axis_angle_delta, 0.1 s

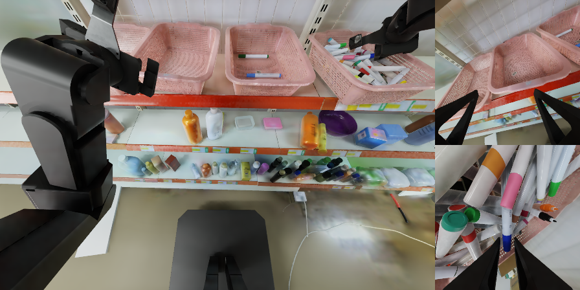R 701 -497 96, 43 -42 -80, 86 -6 50, 24. L 529 216 171, 93 0 -37, -15 -91 -39, 99. Base. Camera 218 26 338, 50 0 -87, 1 -100 0

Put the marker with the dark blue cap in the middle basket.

right position: 0.0 -0.4 -0.1; rotation: -0.26 0.18 -0.95 0.6; gripper: 2.5
